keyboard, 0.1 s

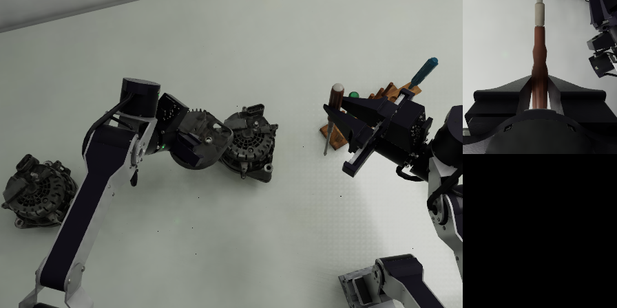R 161 576 290, -76 17 63, -64 -1 -77, 17. L -92 741 315, 35 83 44, -78 0 63, 51. Camera 967, 0 94 34, 100 0 0

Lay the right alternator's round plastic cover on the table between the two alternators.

R> x17 L> a9 f3 s3 q1 x40
